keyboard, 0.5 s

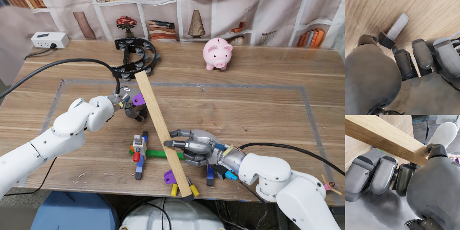R -17 597 287, -99 -3 -11, 10 -76 -64, 26, tips -37 -147 233, -36 -183 234, -9 -140 134, 11 -142 126, 27 -153 114. L -116 756 488, 13 99 0, 12 -1 99, 38, tips -42 145 229, -41 192 229, -13 148 138, 9 151 137, 24 157 119. Camera 786, 0 85 53, 100 0 0

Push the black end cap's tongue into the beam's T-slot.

R> x26 L> d2 f7 x8 thumb 2 3 -1 index 1 -3 -1
